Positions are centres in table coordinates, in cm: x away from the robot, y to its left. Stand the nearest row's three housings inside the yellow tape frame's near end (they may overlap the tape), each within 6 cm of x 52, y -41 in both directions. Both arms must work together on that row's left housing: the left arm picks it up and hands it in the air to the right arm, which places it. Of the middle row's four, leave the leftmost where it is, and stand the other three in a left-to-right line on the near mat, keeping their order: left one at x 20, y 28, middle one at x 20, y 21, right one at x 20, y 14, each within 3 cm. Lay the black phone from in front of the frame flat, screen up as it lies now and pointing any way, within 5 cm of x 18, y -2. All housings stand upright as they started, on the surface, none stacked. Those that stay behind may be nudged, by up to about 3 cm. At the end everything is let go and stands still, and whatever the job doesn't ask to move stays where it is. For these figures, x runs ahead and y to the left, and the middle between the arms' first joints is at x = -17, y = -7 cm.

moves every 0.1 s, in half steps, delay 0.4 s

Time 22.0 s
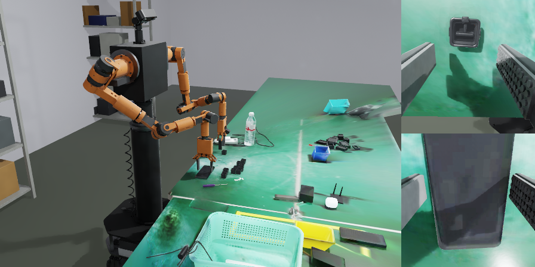C520 R505722708500600499594499466055e449644656 L533715777500600500465500406055e485659831

hold
hold
R501500502503498501500e497502499
R505498509513498501500e492508495
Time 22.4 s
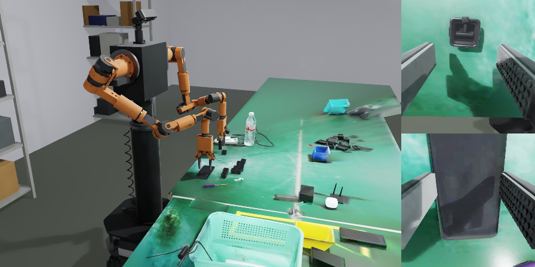C520 R505719708500600500594500466054e450644655 L533715777500600500465500406055e485659831

R516494513524498502500e483514487
R526492514535496502500e477518485
R537490503540496498500e472522481
R549488484541502491500e466526476
R557488464540506487500e463526475
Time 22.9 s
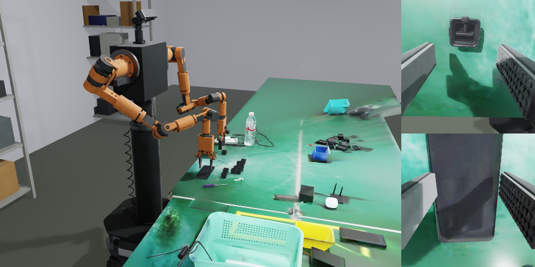C520 R507718709500600506594502467054e449645654 L533715777500600500465500406055e485659831

R560492444535508485500e466522476
R557496430528510483500e468520476
R548502423519510482500e470518477
R535504432514508486500e477514483
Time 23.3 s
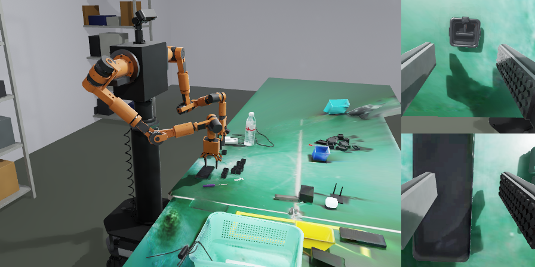C520 R516716709503594535595507471054e443649650 L533715777500600500465500406055e485659831

R520502456508506493500e486508490
R508500482e494504496
hold
hold
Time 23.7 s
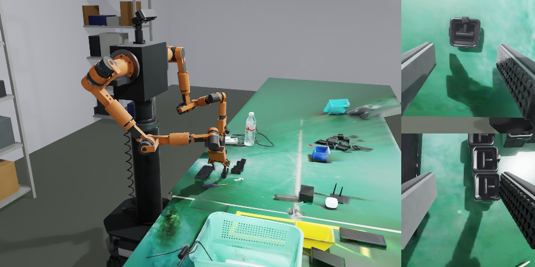C520 R527715695517584552594501467054e437653645 L533715777500600500465500406055e485659831

hold
hold
R503510508
R505520513
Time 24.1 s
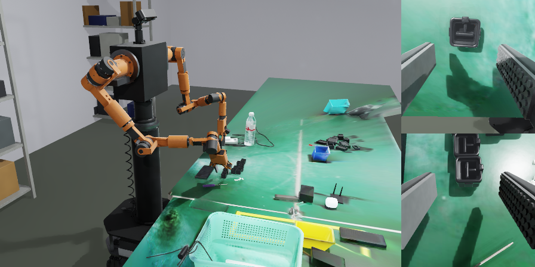C520 R529715690520583553594500465054e436654644 L533715777500600500465500406055e485659831

R506522515
R507522514
R507522514
R505520513
R504516511e504498494
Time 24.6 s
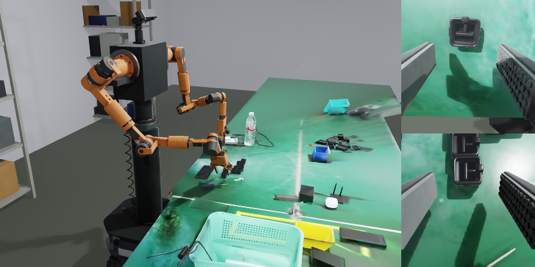C520 R530718692520582553593500464054e436654645 L533715777500600500465500406055e485659831

R502508506500500500466e503500490
R500504500500500500466
R499502498500500500476
R500498500500500500493
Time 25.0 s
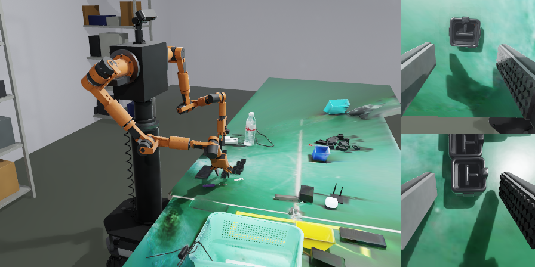C520 R531722695520582553594500465054e437653646 L533715777500600500465500406055e485659831

R500500500500500500494
R500500500500500500494
R499488496500500500504
R497478492
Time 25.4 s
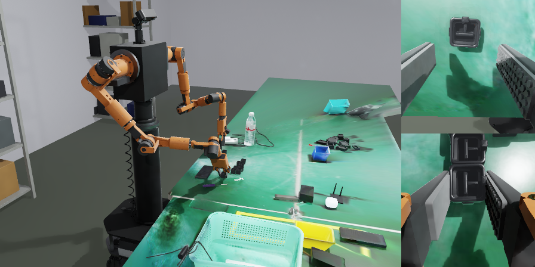C520 R531723696520582553594500465027e437653645 L533715777500600500465500406055e485659831

R497474492
R497474492
R497474492
R497474492
R498486494
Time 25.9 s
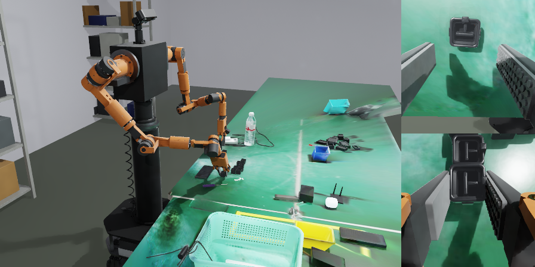C520 R531720695520582553594500465027e437653645 L533715777500600500465500406055e485659831

R498484494e500502483
R497476492e501500480
R497476491
R497474492
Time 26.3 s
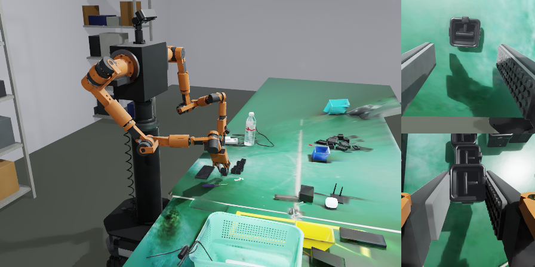C520 R530715694520582553594500465027e437653643 L533715777500600500465500406055e485659831

R497474492
R497474492
R498484494
R501496497
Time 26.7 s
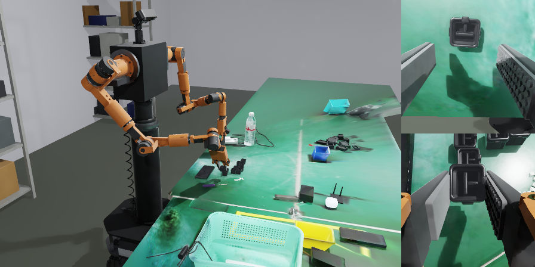C520 R529710692520582553594500465027e437653641 L533715777500600500465500406055e485659831

hold
hold
hold
R516506475500510500500e501500491
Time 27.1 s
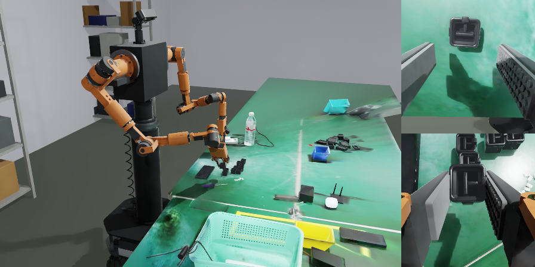C520 R529706691520582553594500465027e437653640 L533715777500600500465500406055e485659831

R556520403497536503500e504496471
R595536307496568506500e508492446
R612540226495590504500e508488424
R602534175494600502500e508482412
R551516304497558499500e504488447
R532506309499554496500e501486451
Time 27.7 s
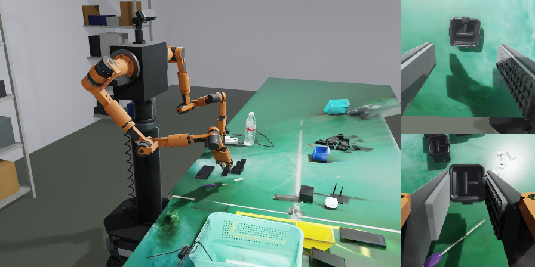C520 R538709676529583547585501447027e438653635 L533715777500600500465500406055e485659831

R533504236500578496500e503480433
R516496243497570492500e501478434
R501492346500540494500e499488462
R498496441499514498500e499494485
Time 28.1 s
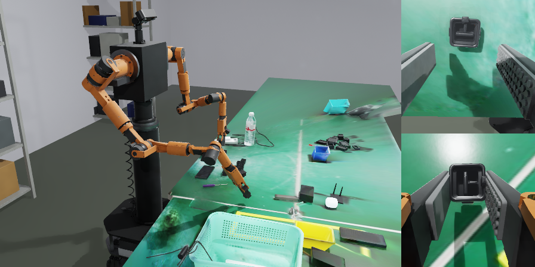C520 R556715618550584520535501406027e439649619 L533715777500600500465500406055e485659831

R500498489
hold
hold
hold
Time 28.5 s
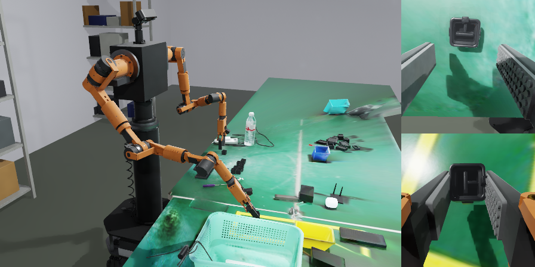C520 R558713580558582500500499400027e439647610 L533715777500600500465500406055e485659831

R500514500
R500524500
R500526500
R501526502
R501524502
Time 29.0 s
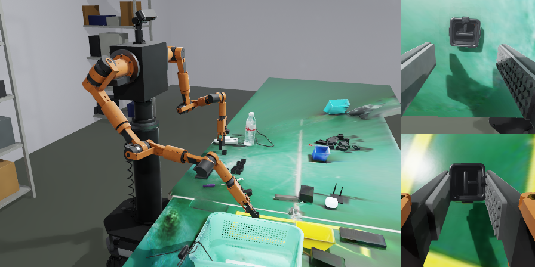C520 R558714579557582499500499400027e439646610 L533715777500600500465500406055e485659831

R500518500
R500514500
R500514500
R500508500500500500515
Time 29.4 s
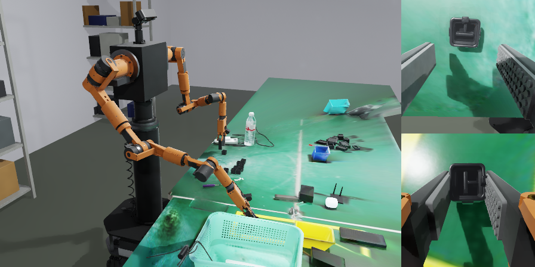C520 R558721580557582499500499400027e439646610 L533715777500600500465500406055e485659831

R502500499500500500515
R500500500500500500512
R501498502
R496488501
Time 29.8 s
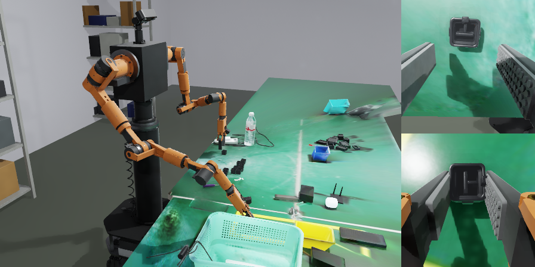C520 R558723579557582499500499400029e439646610 L533715777500600500465500406055e485659831

R492476501
R492478501
R493478498500500500517
R491476499500500500517
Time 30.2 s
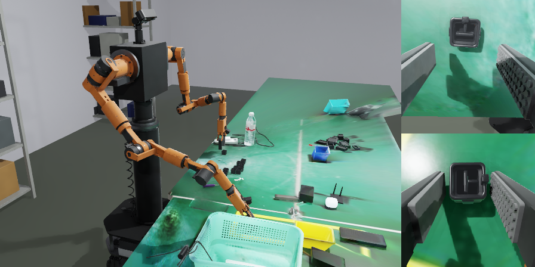C520 R558722580557582499500499400039e439646611 L533715777500600500465500406055e485659831

R492478501500500500512
R496490500
hold
hold
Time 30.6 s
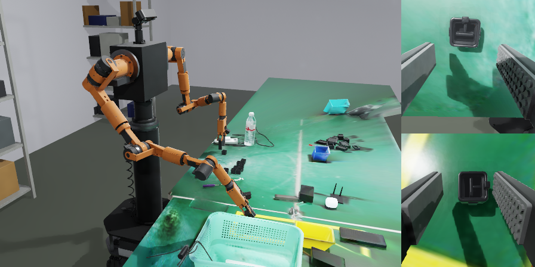C520 R557717581557582500500500400048e438647611 L533715777500600500465500406055e485659831

hold
R504502535500490500500e501502508
R510510626499466503500e505508526
R507514732500438504500e509512548
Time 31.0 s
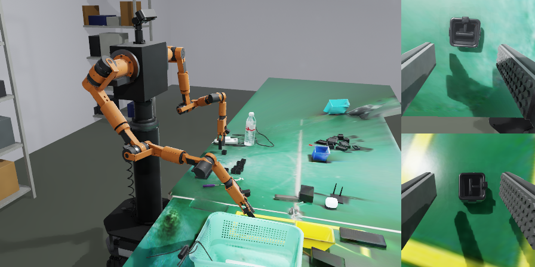C520 R556715581557582500500500400055e437648611 L533715777500600500465500406055e485659831

R488512815500416506500e512514568
R453506858501402504500e512514579
R463500712502442499500e505508547
R444494700504444499500e502506546
R403490762503418497500e505506560
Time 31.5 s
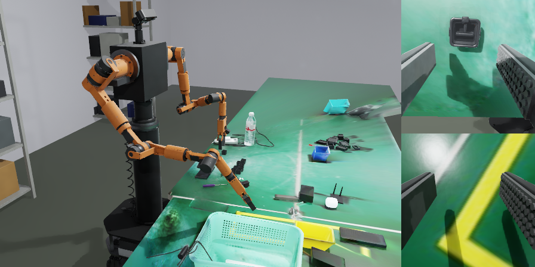C520 R557717615552584518534499406055e438650617 L533715777500600500465500406055e485659831

R394484744506426498500e504504558
R426488640502456499500e502502533
R470496552500482500500e501500515
R495500508
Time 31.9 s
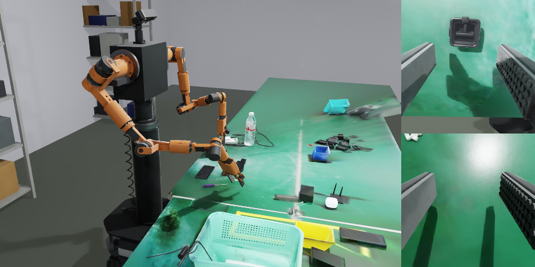C520 R544717672534583544579499439055e439652629 L533715777500600500465500406055e485659831

hold
hold
hold
R504510505
